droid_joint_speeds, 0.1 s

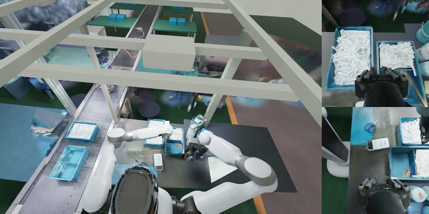R joints -110 -38 53 107 52 -14 -50, 400 -251 211, 0 31 -95, 100 2 1, 26. L joints -12 -80 63 -75 -145 16 -74, 591 -83 150, 42 -2 -91, 1 -100 2, 23. Camera -64 -66 1298, 65 5 -76, 10 -99 3

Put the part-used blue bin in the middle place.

[0.00, 0.00, 0.00, 0.00, 0.00, 0.00, 0.00, 0.74, 0.00, 0.00, 0.00, 0.02, 0.00, 0.01, 0.00, 0.76]
